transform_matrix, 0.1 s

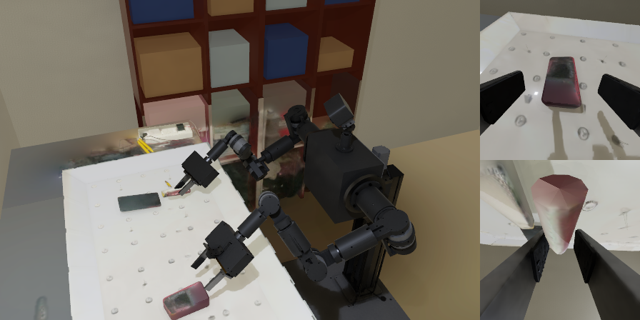R 695 -178 169, 79 22 -57, -27 96 -1, 28. L 725 323 220, 77 14 -62, 19 -98 0, 86. Base. Head -17 40. Camera 889 1182 1241, -26 -78 -56, -95 31 0
right matrix: -0.542 -0.275 0.794 0.695 -0.164 0.961 0.221 -0.178 -0.824 -0.011 -0.566 0.169; gripper: 0.028
left matrix: 0.611 0.185 0.770 0.725 0.117 -0.983 0.143 0.323 0.783 0.002 -0.622 0.220; gripper: 0.086
base: 0.000 0.000 0.000
head: -0.298 0.700

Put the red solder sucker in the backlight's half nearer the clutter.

right matrix: -0.571 -0.267 0.776 0.702 -0.158 0.964 0.214 -0.166 -0.805 -0.001 -0.593 0.153; gripper: 0.021
left matrix: 0.612 0.186 0.769 0.725 0.119 -0.983 0.143 0.323 0.782 0.004 -0.624 0.220
head: -0.297 0.698
